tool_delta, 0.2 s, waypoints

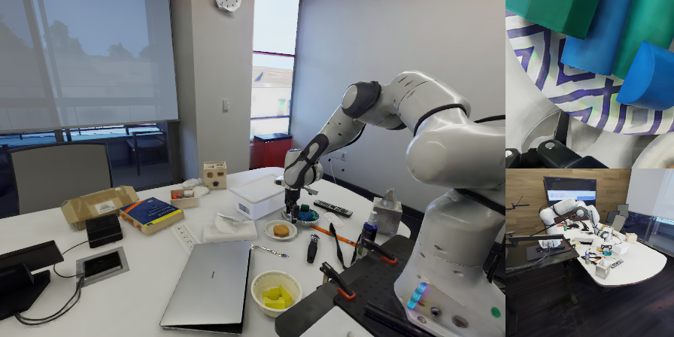R 204 635 1035, 3 100 0, 15 -1 -99, 88. Camera 657, 1 35 94, 100 -3 0

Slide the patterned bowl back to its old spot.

R511515497501496476501
